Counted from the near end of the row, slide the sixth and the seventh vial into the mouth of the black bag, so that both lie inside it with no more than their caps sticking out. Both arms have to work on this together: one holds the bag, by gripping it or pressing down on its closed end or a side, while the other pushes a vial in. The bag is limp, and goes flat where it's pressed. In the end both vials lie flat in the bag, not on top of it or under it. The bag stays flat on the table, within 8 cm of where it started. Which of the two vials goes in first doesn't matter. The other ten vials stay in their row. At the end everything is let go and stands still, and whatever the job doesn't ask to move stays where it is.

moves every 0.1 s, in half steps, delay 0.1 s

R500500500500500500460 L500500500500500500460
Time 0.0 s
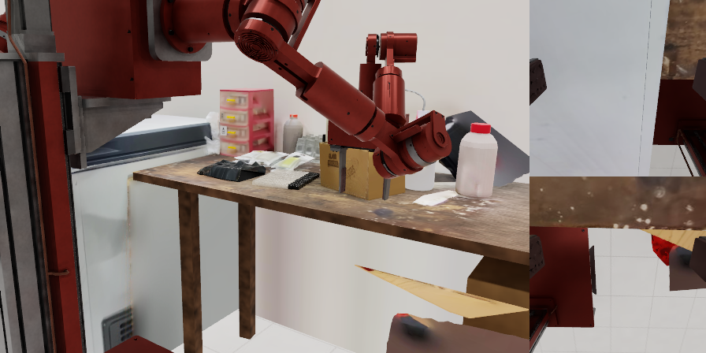C514 R554574506500600500582500442094e558545461 L398547643497600500581503441094e360521630

R498500501501500502460 L501498502500498500460
R498498501501500502460 L501498502499498498460
R498498501500500500460 L501500502499500498460
R498500501500500500467 L501500502500500500460
R498500501498500501485 L500500500500500500476
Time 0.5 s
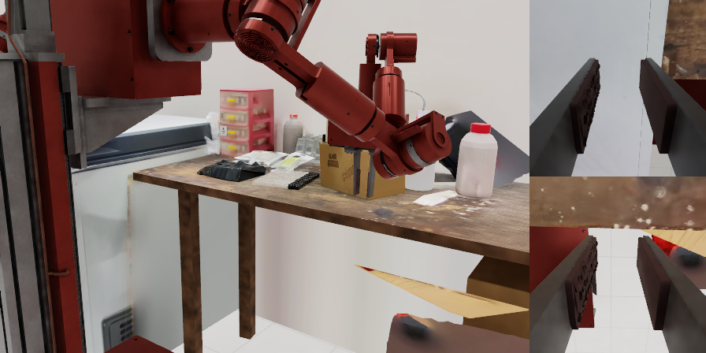C514 R554574506500600500582500442018e558545461 L398547643497600500580503441015e360521630

hold
hold
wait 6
L513504498e506500499
L545514492495502498500e522500496
L584530482489504496500e543500493
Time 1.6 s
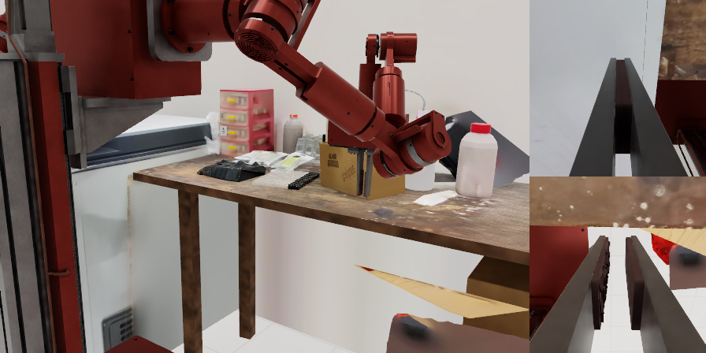C514 R554574505500600499582500442009e558545461 L400548642497600499580502440000e362521629

L616544473489504496500e560498487
L632554465492506497500e571496481
L641562461495508498500e580492477
L642566458499506498500e584488471
L632562461504508500500e582486467
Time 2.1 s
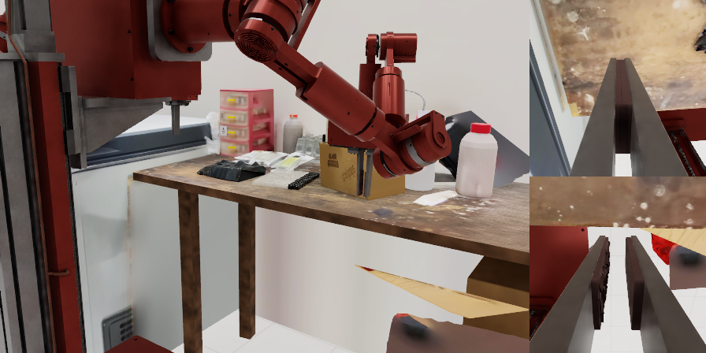C514 R554574505500600499582500442009e558545461 L433562634500600492577495437000e378520625

L615558467509508500500e575484466
L594548475511506499500e560484469
L569536482508506498500e546488476
L540520492506504499500e528492484
L516506497e510496493
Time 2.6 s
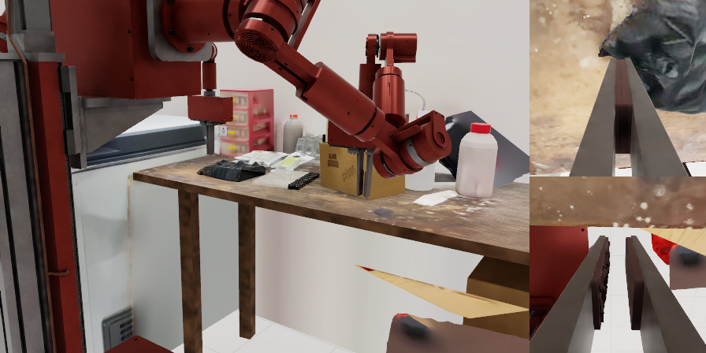C514 R554574505500600499582500442009e558545461 L458575627500600499574499432000e395517618

hold
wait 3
R500500504502498499500e500500500
R498502514503492501500e498500505
R493504528504486503500e494500516
R490504540505480502500e492500526
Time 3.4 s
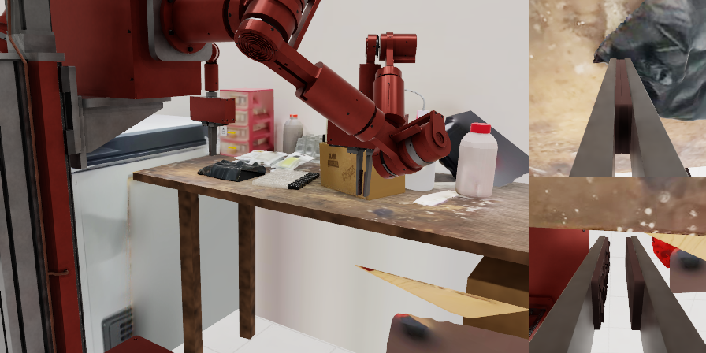C514 R553575507499600500584501446009e557545462 L459575627500600500573500432000e396516617

R488504554505474502500e490500534
R486504562505468502500e488498539
R483504570507464501500e485498543
R480504578509460500500e481496549
R477504582510456497500e480494550
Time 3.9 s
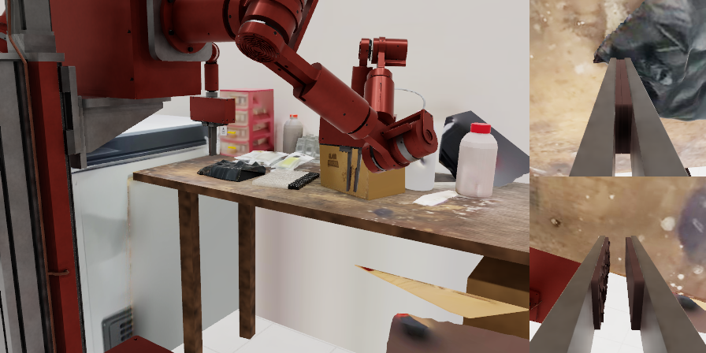C514 R550576524497600506596505473009e554545472 L459575627500600500573500432000e396516617

R475502587509452496500e477492553
R474502588508450494500e474488557
R471502592509448491500e472486558
R469502588508448489500e471484554
R468500586506448488500e469482555
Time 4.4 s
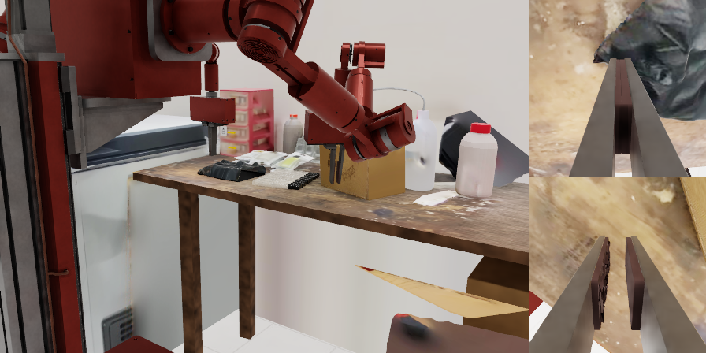C514 R543577547498599513598499520009e547542486 L459575627500600500573500432000e396516617

R470500581505448487500e468480553
R469498579506448484500e468480549
R469498575506450484500e468480544
R471496569503452483500e467480542
R474496561501456484500e470480539
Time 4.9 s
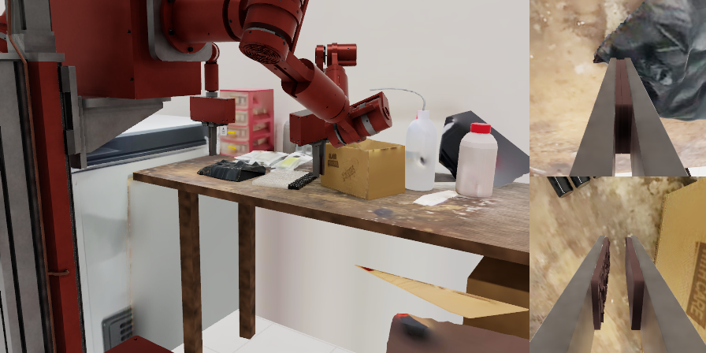C514 R535577568505598518576485564009e539537499 L459575627500600500573500432000e396516617

R475496554501458484500e471482532
R478494546501464484500e475484526
R482494540502470486500e477486522
R488496530501474488500e484490517
R491498522500482491500e488492512
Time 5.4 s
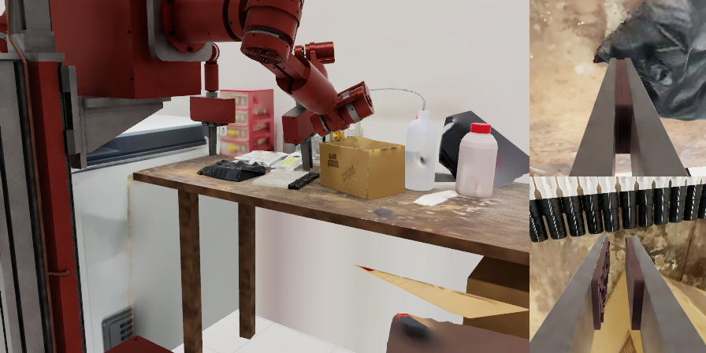C514 R530576581512597521546475585009e532533507 L459575627500600500573500432000e396516617

R494498512500490496500e493494508
R498498505e497498504
hold
hold
hold
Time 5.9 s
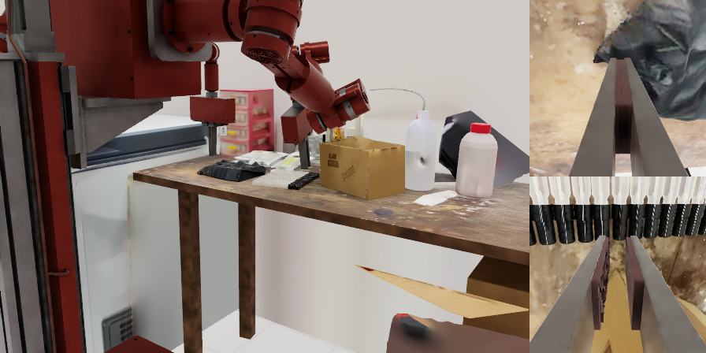C514 R529575584514597522540474588009e531532509 L459575627500600500573500432000e396516617

hold
R508508503499502498500 L500508500
R518518505497502495500 L501516502
R520520504497502495500 L503518501
R518518505497502495500 L503518501
R518518505497502495500e485506501 L503520501
R520520506497502495500e483508502 L501520502
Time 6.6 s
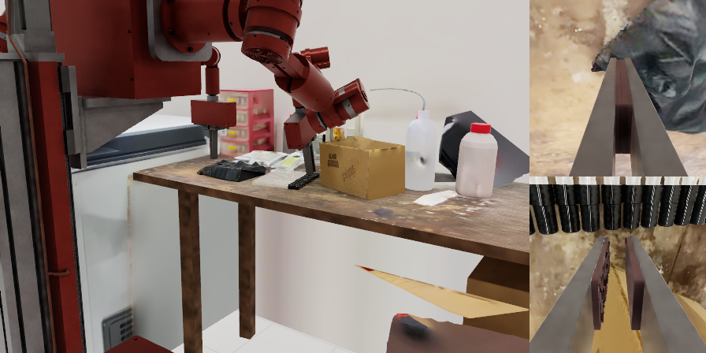C514 R533579585518596520540474588009e530532509 L460578628500600500574500432000e396517617

R510514502 L500512500
R504514503 L500514500
R505522506499500498500 L500524500
R507524505 L500526500e501520488
R502518504 L500520500e501518488
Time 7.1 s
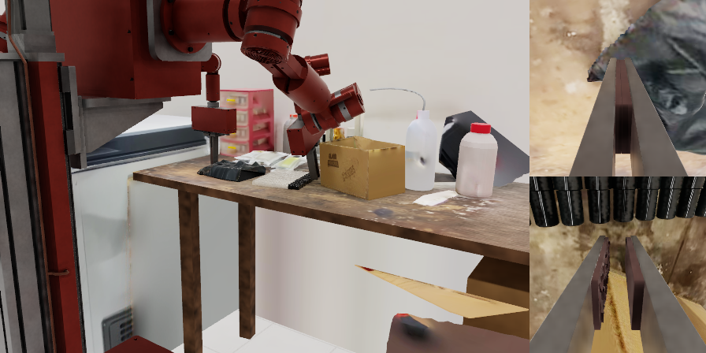C514 R536584587521596519540474588009e528533509 L460583628500600500574500432000e396519616

R498516501e484510499 L499514498
R495510503e482508500 L499510498
R493506503 L500510500
R487502506 L500506500
R484500508
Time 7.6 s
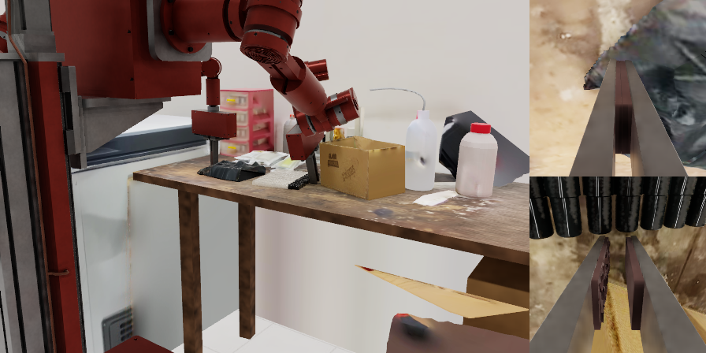C514 R536587587522596519540474588009e525534509 L460586628500600501574501432000e396521614

R477500511504500503500
R474500510503498505500
R472500511503498505500
R473498513503500505500
R473500513503500505500
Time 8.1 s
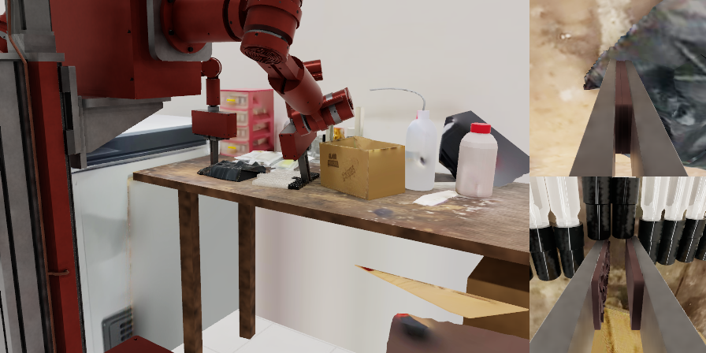C514 R530587590519596521540473588009e522533511 L460586628500600501574501432000e396521614

R475500512503500505500
R476500509503498505500
R481500507502500504500
R477500511503500505500
R473500513503500505500
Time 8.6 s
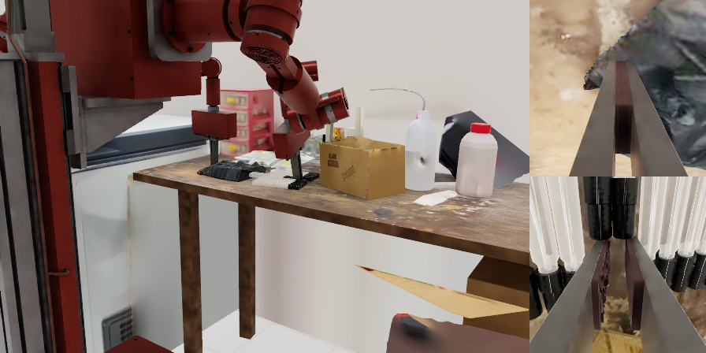C514 R523587593514596523541473587009e520533512 L460586628500600501574501432000e396521614

R475500512503500505500
R475500512503498505500
R474500510503498505500
R481500507
R482500509500500504500
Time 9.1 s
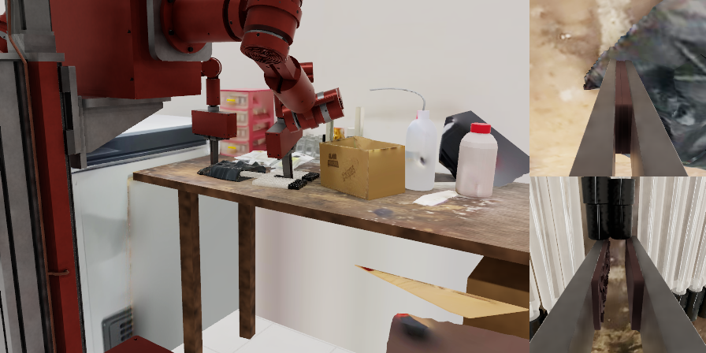C514 R517587596510596525541473587009e517532513 L460586628500600501574501432000e396521614

R477500511501500506500
R473500513503500505500
R473500513503500505500
R474500510503500505500
R478498509503500505500
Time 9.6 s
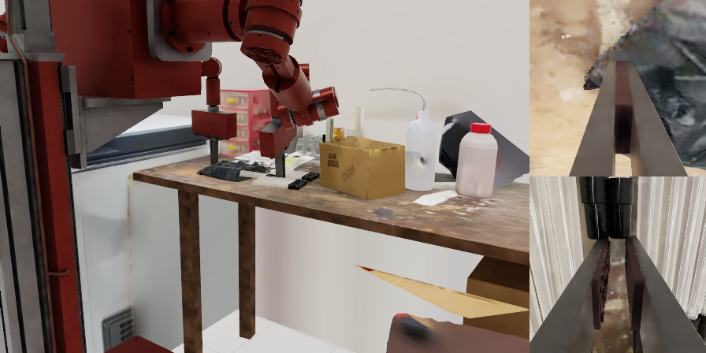C514 R511587599505596527542474587009e515531514 L460586628500600501574501432000e396521614

R480500510
R482500509502500504500
R484498508
R487500506502500504500
R487500506
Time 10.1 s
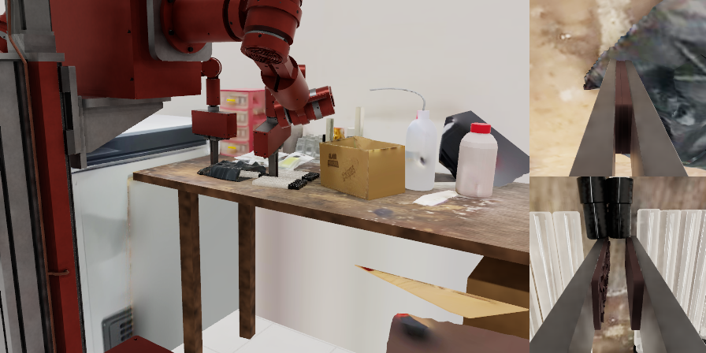C514 R506587601502596528543474587009e513530515 L460586628500600501574501432000e396521614

R489500505
R489500505501500502500
R489500505
R490500503502500504500
R490500503
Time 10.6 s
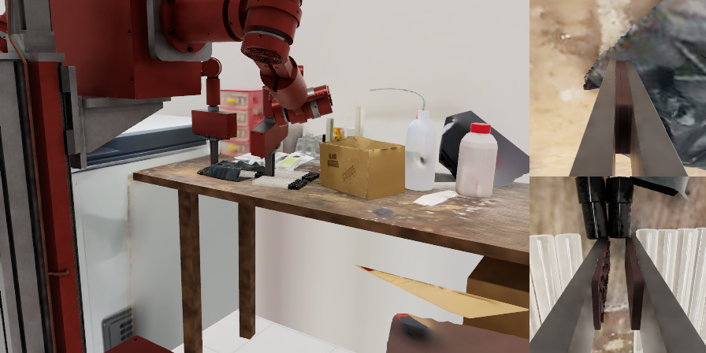C514 R503587602500596529543474587009e512529515 L460586628500600501574501432000e396521614

R493500503
R495500503
R495500503
R495500503501500502500
R495500503
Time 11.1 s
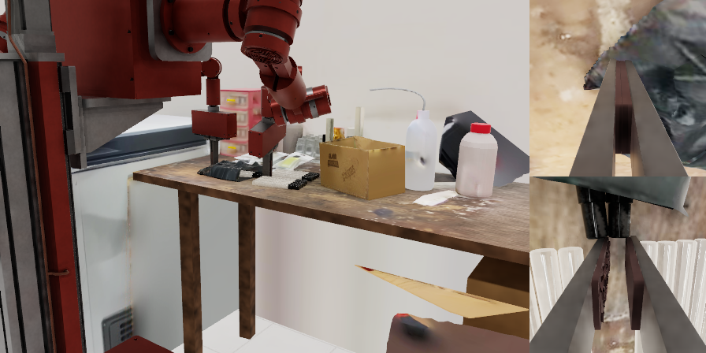C514 R502587603499596530543474586009e511529515 L460586628500600501574501432000e396521614

R496500502
R496500502
R495500503
R495500503501500502500
R495500503
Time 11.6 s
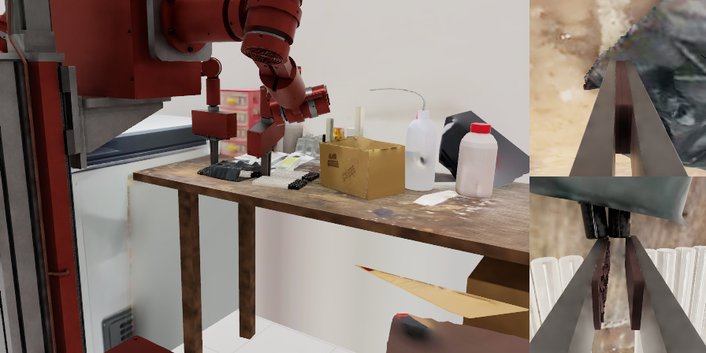C514 R500587604498595530543474586009e510529516 L460586628500600501574501432000e396521614

R496500502
R496500502
R495500503501500502500
R496500502
hold
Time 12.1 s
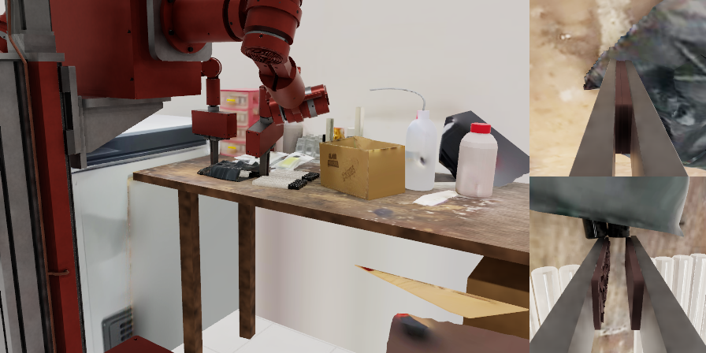C514 R499587604497595531543473586009e510529516 L460586628500600501573501432000e396521614

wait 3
R506492495 L502490499
R515486490 L502478499
R519484489 L500474500
R514490491 L500482500
R508486494 L498482501
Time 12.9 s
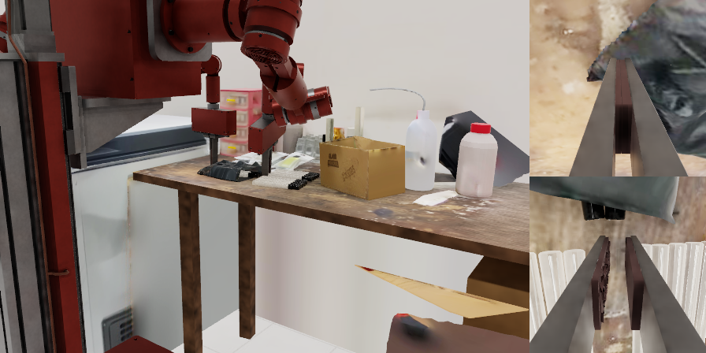C514 R501584603497595531543473586009e512530515 L460584627499600500573501432000e396520615

R509478491 L495476503
R509474491 L493474503
R510474493 L493474503
R508474494 L495474503
R508474494 L495472503
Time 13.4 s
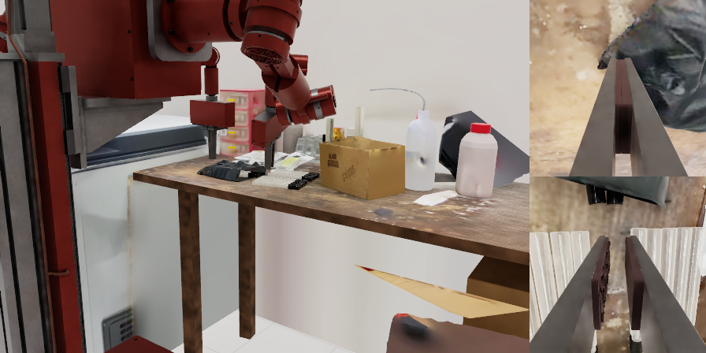C514 R503579600497595530543474586009e514529515 L458577628499600500573501432000e396518616

R508480494 L495478503
R506478495500500500540 L496480502500500500540
R503474496500500500540 L496476502500500500540
R503472496500500500540 L495472503500500500540
R503472496500500500540 L495474503500500500540
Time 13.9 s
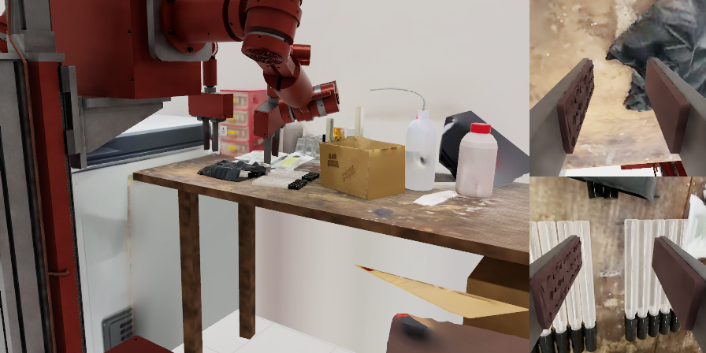C514 R505572599497595530543474587052e515528516 L457571629499600500573501432040e396515617

R504472498500500500534 L496474502500500500540
R504472498500500500516 L496474502500500500528
R501472497 L495474503500500500510
R501476497 L495476503
R502486499 L498488501
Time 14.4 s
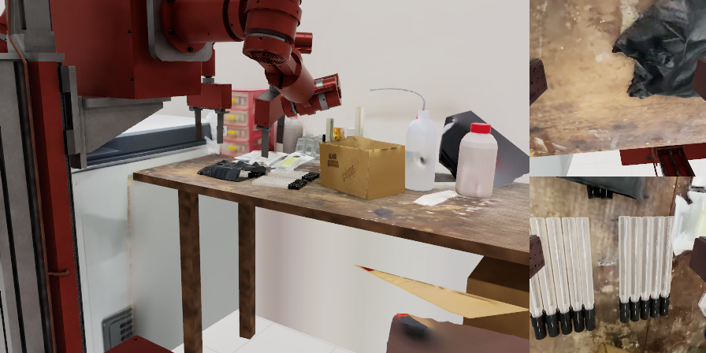C514 R505565598497595530543474587094e517525517 L456564629499600500573501432093e396512619

hold
hold
hold
hold
hold
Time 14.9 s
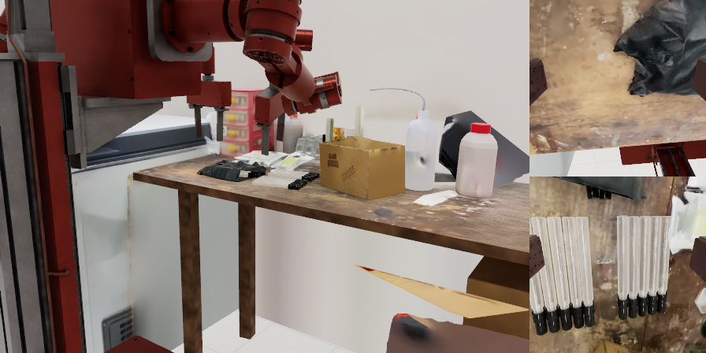C514 R505564598497595530543474587094e517524518 L456563629499600500573501432093e396511619

hold
hold
hold
hold
hold
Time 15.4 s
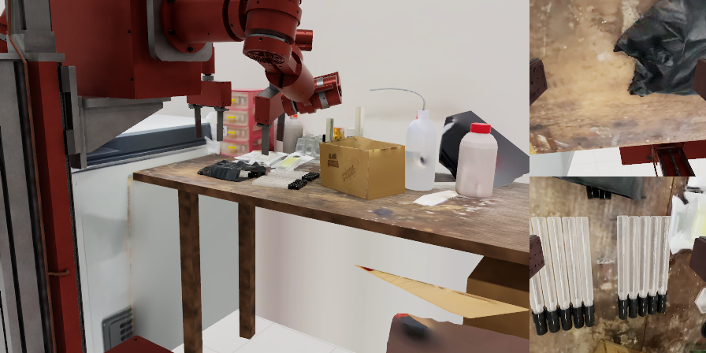C514 R505564598497595530543474587094e517524518 L456563629499600500573501432093e396511619

hold
hold
hold
hold
hold
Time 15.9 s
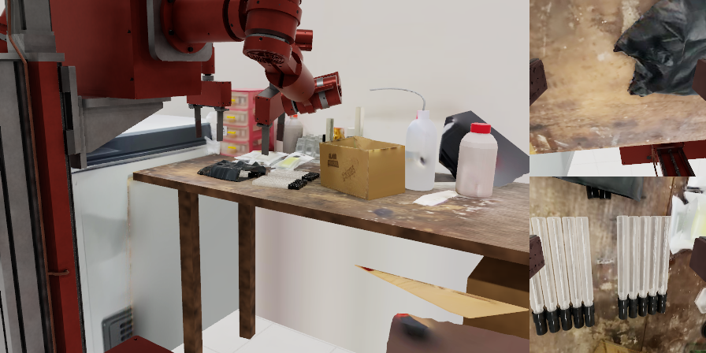C514 R505564598497595530543474587094e517524518 L456563629499600500573501432093e396511619

done
